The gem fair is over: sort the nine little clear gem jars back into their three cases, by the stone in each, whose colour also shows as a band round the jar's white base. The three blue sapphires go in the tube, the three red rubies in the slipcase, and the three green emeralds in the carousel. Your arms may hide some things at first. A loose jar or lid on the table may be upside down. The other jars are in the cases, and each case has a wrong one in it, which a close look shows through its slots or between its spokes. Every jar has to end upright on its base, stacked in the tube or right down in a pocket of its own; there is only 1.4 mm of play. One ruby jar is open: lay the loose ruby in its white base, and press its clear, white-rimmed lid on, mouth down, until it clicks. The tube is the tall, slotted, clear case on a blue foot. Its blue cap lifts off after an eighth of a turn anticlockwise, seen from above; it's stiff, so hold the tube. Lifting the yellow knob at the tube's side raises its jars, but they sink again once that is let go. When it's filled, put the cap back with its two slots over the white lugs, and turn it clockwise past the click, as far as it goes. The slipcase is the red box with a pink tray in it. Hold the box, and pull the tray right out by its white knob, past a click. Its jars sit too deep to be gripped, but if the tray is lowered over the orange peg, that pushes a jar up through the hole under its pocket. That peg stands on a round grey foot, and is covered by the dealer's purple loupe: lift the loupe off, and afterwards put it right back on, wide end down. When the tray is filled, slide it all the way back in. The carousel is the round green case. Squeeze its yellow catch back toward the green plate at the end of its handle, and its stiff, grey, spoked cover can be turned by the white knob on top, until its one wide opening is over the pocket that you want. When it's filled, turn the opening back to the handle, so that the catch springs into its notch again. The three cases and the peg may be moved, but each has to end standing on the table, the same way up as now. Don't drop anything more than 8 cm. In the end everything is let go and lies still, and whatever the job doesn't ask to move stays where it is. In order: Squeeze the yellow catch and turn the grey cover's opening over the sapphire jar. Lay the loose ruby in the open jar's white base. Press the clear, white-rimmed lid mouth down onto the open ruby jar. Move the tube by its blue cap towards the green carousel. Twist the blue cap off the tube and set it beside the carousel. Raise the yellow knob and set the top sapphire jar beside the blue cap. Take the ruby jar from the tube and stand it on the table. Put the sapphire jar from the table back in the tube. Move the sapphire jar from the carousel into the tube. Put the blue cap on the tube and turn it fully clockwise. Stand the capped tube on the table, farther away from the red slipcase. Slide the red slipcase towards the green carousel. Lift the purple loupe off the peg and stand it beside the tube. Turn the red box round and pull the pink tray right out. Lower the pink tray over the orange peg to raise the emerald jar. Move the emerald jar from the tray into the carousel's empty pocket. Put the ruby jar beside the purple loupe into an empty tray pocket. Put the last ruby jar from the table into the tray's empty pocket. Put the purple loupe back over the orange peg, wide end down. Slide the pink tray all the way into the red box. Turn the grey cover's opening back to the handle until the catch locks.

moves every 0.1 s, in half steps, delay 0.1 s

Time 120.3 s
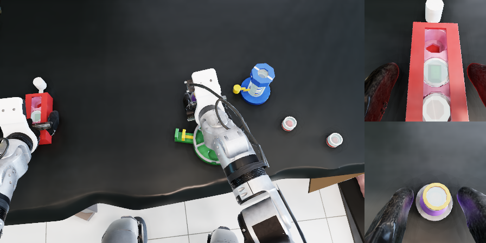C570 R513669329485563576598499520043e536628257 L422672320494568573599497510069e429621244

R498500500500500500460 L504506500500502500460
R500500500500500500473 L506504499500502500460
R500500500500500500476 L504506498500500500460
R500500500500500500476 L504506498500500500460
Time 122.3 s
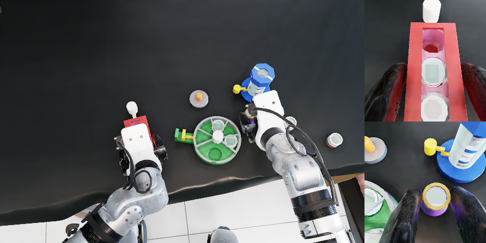C570 R541668317479563575596499527025e558630242 L483671303481569570596499527049e457638239

R508520497 L524504497
R510516497 L510506501
R509508495 L512508501
R509506495 L514506500
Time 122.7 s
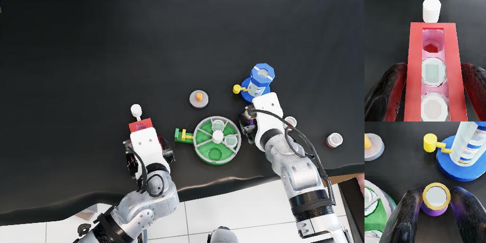C570 R541670317479562575596499527025e558630242 L484672303480567571596499528049e460639239

R507504495 L514504496
R508504497 L511504495
R508502497 L511504493
R508502497 L511504493
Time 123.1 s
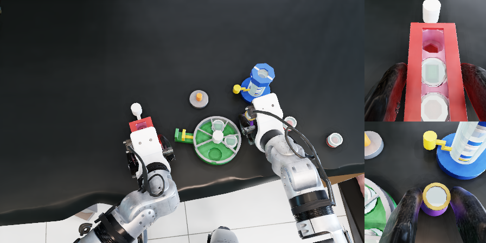C570 R541670316479562575596499527025e558630242 L484672304480567572596498529049e460639239

R506502497 L511504493
L509504495
L507504495
L505502495
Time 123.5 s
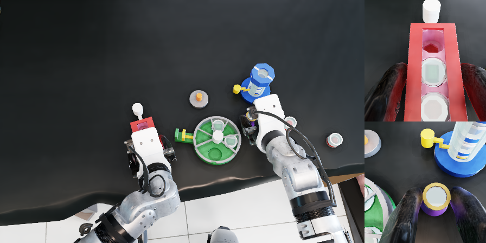C570 R542670316480563575596500526025e558630241 L485672304480567572596498528049e460639239

L504502496
L502502496
L502502498
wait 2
R500500500500500500518 L500502498500500500521
R500500500500500500518 L500502498500500500521
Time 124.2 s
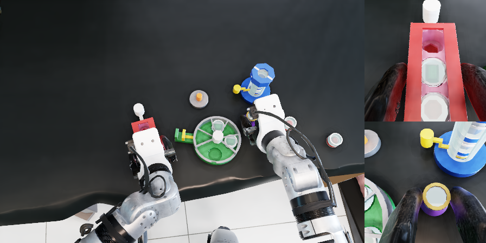C570 R542670316480563575596500526028e558630241 L485673303481567572596499527052e461639239

R500500500500500500514 L500500500500498500517
L499490508
L499490508
L497492508
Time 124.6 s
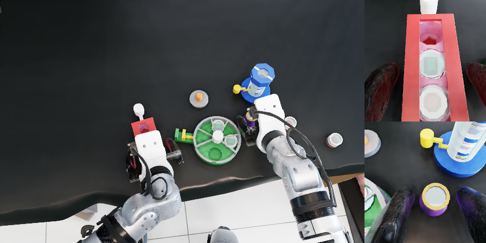C570 R542670316480563575596500526041e558630241 L486674302481568571597499526069e461639238

L499494506
R502474496 L500464502
R503448490 L500434496
R499456490 L455426513504504500500
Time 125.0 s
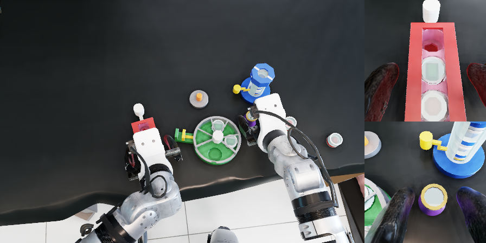C570 R543666316480562576596498527041e559630241 L485668303480567571596499528069e458638239

R493480495 L407438531506508501500
R496498498 L374460545506508501500
L378476544502510496500
L372498545495508495500
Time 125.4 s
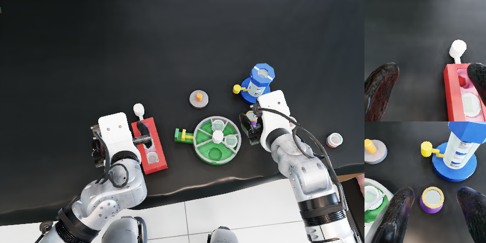C570 R542664315480563575596499527041e560629240 L469660309482564575597501524069e448635240

L369514548491506493500e432458502
L407518533491508495500
L446510518496508496500
L479502509498506498500
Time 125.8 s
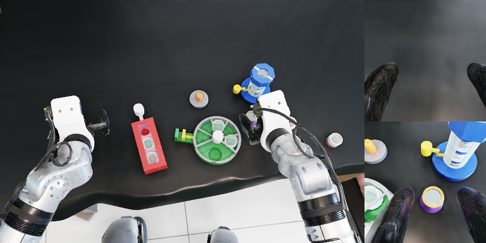C570 R542664315480563575596499527041e560629240 L451662316489567573599498516069e436629241

L484500504
L486500502
L488496503
L486496504
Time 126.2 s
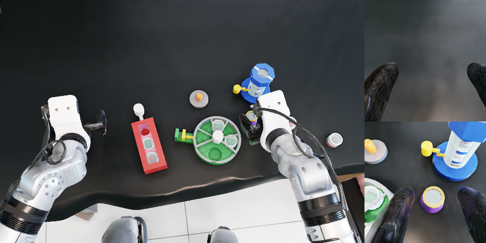C570 R542664315480563575596499527041e560629240 L451662316491568573599498514069e435628241

L486496504
L490496501
L494498501
hold
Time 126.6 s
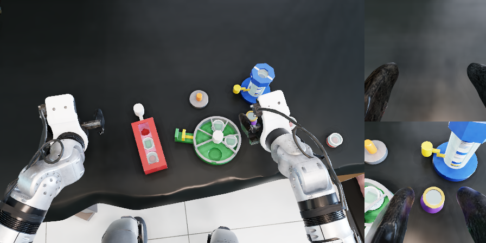C570 R542664315480563575596499527041e561629240 L449662316490568573599499515069e435628241

hold
hold
Re521480504
Re537458510
R496504496e535458510
